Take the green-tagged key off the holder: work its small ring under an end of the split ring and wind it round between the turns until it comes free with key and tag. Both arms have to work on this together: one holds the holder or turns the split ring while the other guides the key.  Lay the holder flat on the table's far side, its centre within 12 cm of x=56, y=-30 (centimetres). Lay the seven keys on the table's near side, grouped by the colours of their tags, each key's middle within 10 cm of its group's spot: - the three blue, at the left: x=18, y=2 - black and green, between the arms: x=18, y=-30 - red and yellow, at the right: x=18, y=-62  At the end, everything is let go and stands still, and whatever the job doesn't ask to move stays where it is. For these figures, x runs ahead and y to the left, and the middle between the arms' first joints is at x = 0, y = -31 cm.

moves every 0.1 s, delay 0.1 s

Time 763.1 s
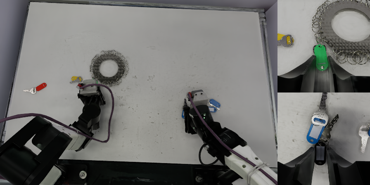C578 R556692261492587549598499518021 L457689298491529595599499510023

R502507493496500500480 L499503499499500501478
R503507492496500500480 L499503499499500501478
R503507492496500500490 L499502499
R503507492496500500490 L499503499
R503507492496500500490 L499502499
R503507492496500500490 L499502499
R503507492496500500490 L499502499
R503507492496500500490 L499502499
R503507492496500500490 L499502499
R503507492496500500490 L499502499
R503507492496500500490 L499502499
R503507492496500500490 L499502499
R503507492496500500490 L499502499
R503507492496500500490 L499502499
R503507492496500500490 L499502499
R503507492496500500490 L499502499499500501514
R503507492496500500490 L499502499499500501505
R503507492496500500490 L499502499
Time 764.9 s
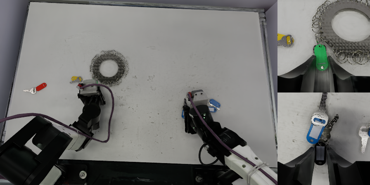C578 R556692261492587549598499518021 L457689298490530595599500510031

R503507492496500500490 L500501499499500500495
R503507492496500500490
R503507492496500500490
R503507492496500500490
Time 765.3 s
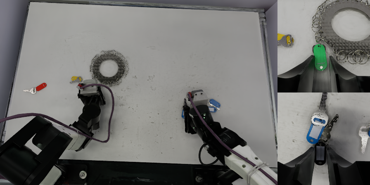C578 R556692261492587549598499518021 L457689298491530595600500510027

R503507492496500500490 L499501499499496500500
R503507492496500500490 L499501500500493500500
R503507492496500500490 L498501500500490500500
R503507492496500500490 L496501501500487501500
R503507492496500500490 L496501501500490500500
R503507492496500500490 L496501501499492500500
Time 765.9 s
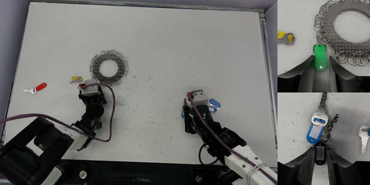C578 R556692261492587549598499518021 L457689298484529594599500516027

R503507492496500500490 L497501501500495500500
R503507492496500499490 L498501501499497500500
R503507492496500500490
R503507492496500500490
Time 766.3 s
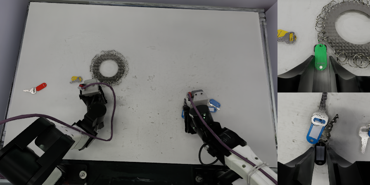C578 R556692261492587549598499518021 L457689298481529594598499520027

R503507492496500500490
R503507492496500500490
R503507492496500500490
R503507492496500500490
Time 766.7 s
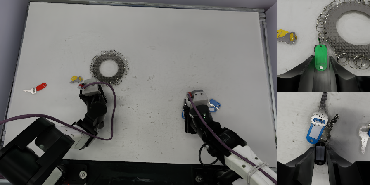C578 R556692261492587549598499518021 L456689298480530593598499521027

R503507492496500499490
R503507492496500499490
R503507492496500500490
R503507492496500500490 L500501500500500500473
R503507492496500499490 L500501499500500500473
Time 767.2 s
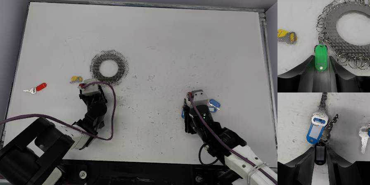C578 R556692261492587549598499518021 L456689298480530593598499521021

R503507492496500499490 L500501499500500501479
R503507492496500500490 L500501499500500501479
R503507492496500500490 L500501499500500501479
R503507492496500500490
R503507492496500499490
R503507492496500499490
R503507492496500500490 L498501500
R503507492496500499490
R503507492496500499490
R503507492496500500490
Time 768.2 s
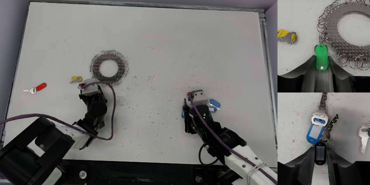C578 R556692261492587549598499517021 L456689298479529593597500522021

R503507492496500499490 L502501500
R503507492496500499490 L502501500
R503507492496500499490 L502501500
R503507492496500499490 L502501500
R503507492496500499490 L502501500
R503507492496500499490 L502501500
R507505491496500499490 L503491501
R511503490496500499490 L503481502
R517502489496500499490 L504471505
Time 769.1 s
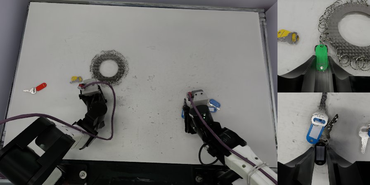C578 R556692261492587549598500517021 L455689298478530593597501523021

R522501487495500499490 L506462509
R520486487495499498490 L511457516504502496490
R513471487495497497490 L515452524508502493490
R505468489496496498490 L516454525510501491490
